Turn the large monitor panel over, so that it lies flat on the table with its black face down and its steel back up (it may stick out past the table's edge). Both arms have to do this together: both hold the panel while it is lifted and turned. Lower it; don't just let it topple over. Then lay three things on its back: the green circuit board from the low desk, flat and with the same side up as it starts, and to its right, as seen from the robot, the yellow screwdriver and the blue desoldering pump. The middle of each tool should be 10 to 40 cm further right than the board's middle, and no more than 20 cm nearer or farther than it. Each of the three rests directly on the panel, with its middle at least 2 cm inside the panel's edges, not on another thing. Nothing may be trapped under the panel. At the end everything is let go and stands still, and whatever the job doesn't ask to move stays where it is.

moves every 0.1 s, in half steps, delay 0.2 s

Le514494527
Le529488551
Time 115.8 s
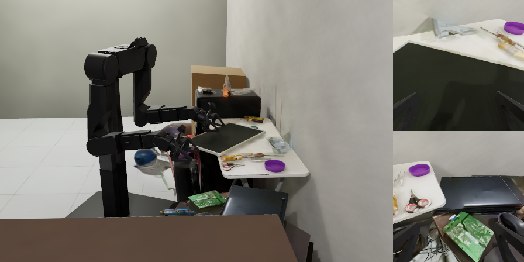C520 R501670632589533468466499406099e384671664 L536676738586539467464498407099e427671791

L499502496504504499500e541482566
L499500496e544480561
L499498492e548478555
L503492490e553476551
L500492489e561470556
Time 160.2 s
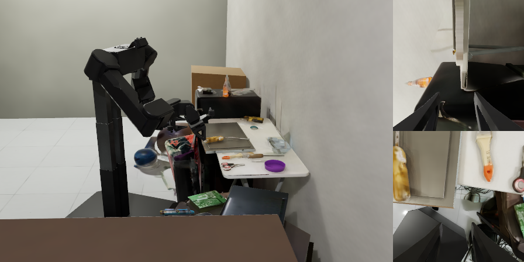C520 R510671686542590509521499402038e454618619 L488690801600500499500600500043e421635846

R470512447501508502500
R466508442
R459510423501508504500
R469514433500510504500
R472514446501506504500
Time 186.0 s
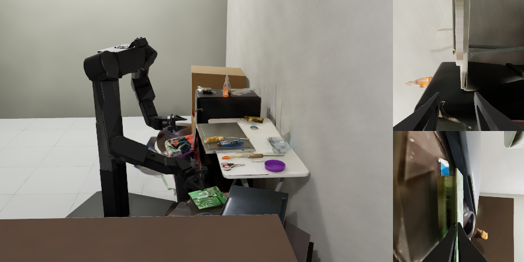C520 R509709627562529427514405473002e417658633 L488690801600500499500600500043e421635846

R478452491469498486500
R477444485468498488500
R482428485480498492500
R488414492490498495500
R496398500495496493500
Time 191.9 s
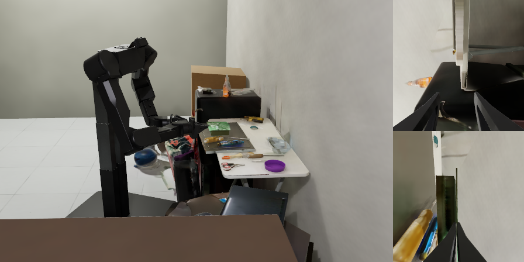C520 R518669726595500530500400501001e436655644 L488690801600500499500600500043e421635846

R499490560501490497500
R498498565499488498500
R496496587499484498500
R498490565501488497500
R499494560501490497500
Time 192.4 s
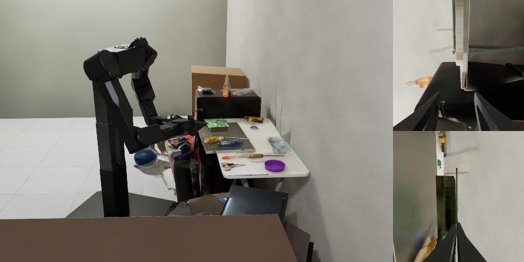C520 R516669741592501540501400501001e440656652 L488690801600500499500600500043e421635846

R498506565499488498500
R494510581499486498500
R495500562499490498500
R499516537500494500500
R500532523
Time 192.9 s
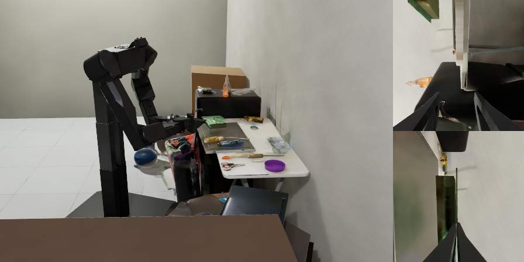C520 R515670756588500548499400500001e444657661 L488690801600500499500600500043e421635846

R498540524498498501500
R491532529
R495522527500496500500
R498508522
R498506518
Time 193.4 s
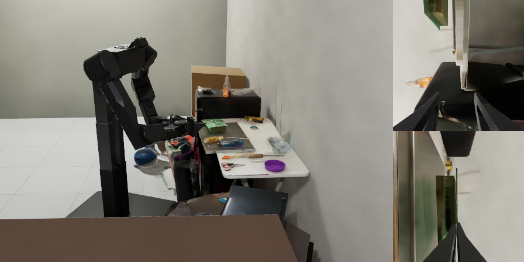C520 R514677759587499550499400501001e443658666 L488690801600500499500600500043e421635846

R495508517
R496514518
R496514518
R496512518
R496504518
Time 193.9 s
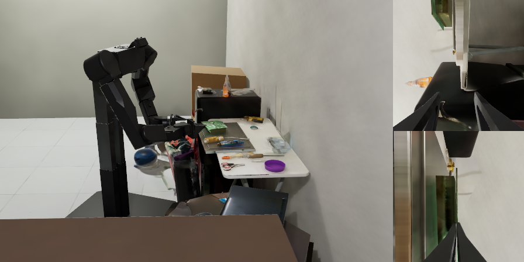C520 R515680759586499550499400501001e443658667 L488690801600500499500600500043e421635846

R497500520
R494500519
R494500517
R494500517
R494500517501498502522
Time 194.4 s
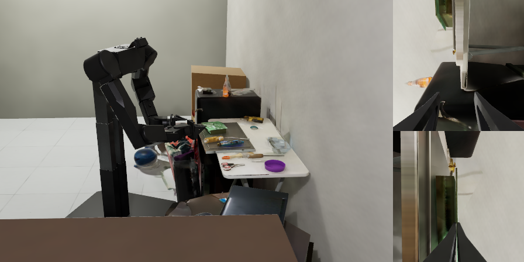C520 R515681759586499550499400501001e443658668 L488690801600500499500600500043e421635846

R497500514501498502522
R498500507501498502516
hold
R501504497
R501504497
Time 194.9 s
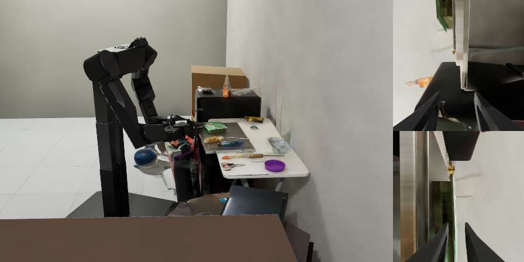C520 R514680762586499552498400500022e443658669 L488690801600500499500600500043e421635846

hold
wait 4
R488500490
R473500480
R452498467
R438508448
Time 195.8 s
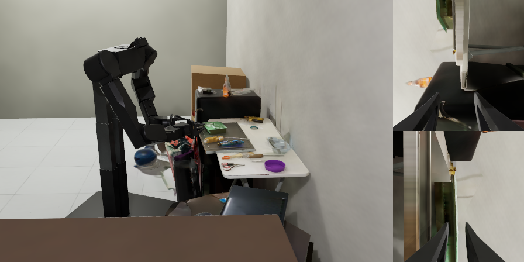C520 R513680762585499552499400500022e443658668 L488690801600500499500600500043e421635846

R454508462
R463500463
R470492458
R466494453
R476506464
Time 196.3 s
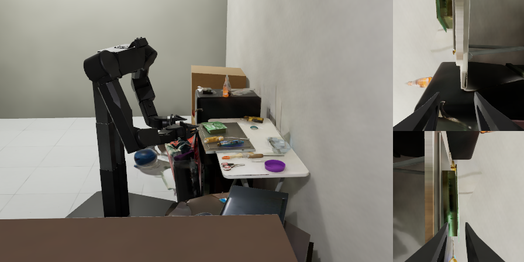C520 R504681753585500552500400500022e437660659 L488690801600500499500600500043e421635846

R480500475
R482494479
R483500472
R485504471
R485502478
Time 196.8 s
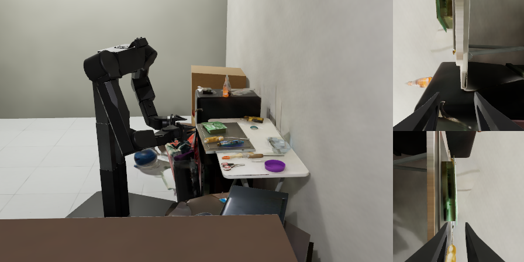C520 R500680746585500552500400500022e434659651 L488690801600500499500600500043e421635846

R485498482
R487500481
R486502480
R487502481
R489502487
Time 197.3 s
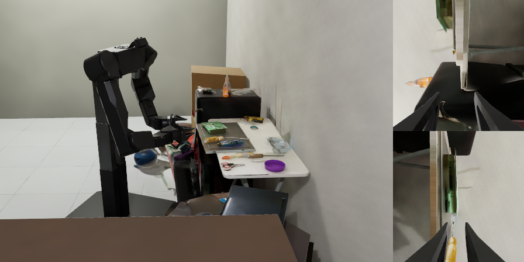C520 R498681742586500552500400500022e432659648 L488690801600500499500600500043e421635846

R491500493
R492500496
R493500494
R493500494
R493502494
R494502496
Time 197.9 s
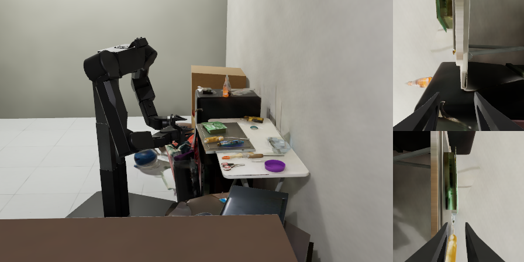C520 R498681741586500552500400500022e431659646 L488690801600500499500600500043e421635846

R497502497
hold
hold
hold
hold
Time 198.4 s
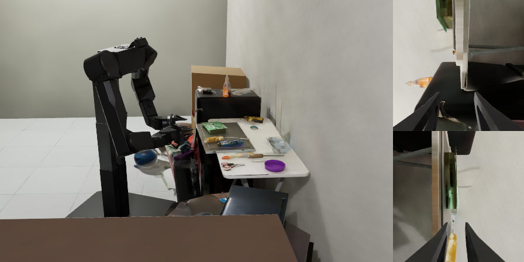C520 R497681740585500552499400500022e431659646 L488690801600500499500600500043e421635846

hold
hold
hold
hold
hold
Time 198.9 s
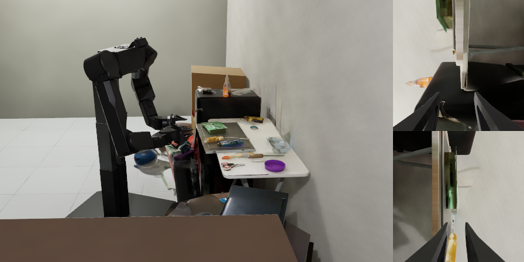C520 R497681740585500552499400500022e431659646 L488690801600500499500600500043e421635846

hold
hold
hold
hold
hold
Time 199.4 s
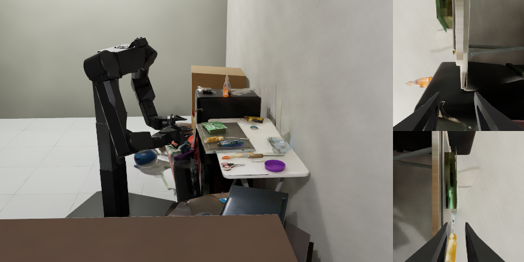C520 R497681740585500552499400500022e430659646 L488690801600500499500600500043e421635846

done
